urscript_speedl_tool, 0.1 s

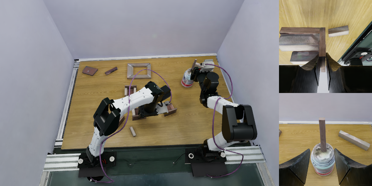R 326 764 643, -7 5 100, 100 0 7, 46. L -14 854 379, -15 99 -2, 17 0 -99, 9. Camera 970, -2 85 53, 100 2 0

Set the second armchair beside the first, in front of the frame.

speedl(in_tool([0.000, 0.000, 0.000, 0.00, 0.00, 0.00]), a=5) # right
rq_move(112) # right
speedl(in_tool([0.003, -0.004, -0.002, 0.00, 0.00, 0.00]), a=5) # left
rq_move(243) # left
